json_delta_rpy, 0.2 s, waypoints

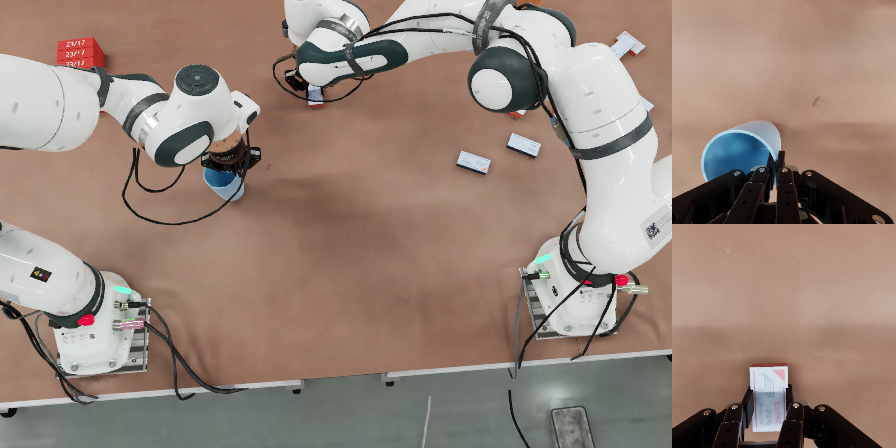R 508 12 20, 0 -1 -100, 5 -100 1, 35. L 255 197 106, 1 -1 -100, 3 -100 1, 6. Camera -277 4 1184, 34 -2 -94, -8 -100 -1

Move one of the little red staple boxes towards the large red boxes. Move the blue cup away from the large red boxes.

{"right": {"position": {"x": -0.8, "y": -0.3, "z": 1.7}, "rotation": {"roll": 0.2, "pitch": 0.1, "yaw": 0.0}, "grip": 0.00}, "left": {"position": {"x": -0.3, "y": 0.3, "z": -0.1}, "rotation": {"roll": 0.1, "pitch": 0.1, "yaw": -0.1}, "grip": 0.00}}
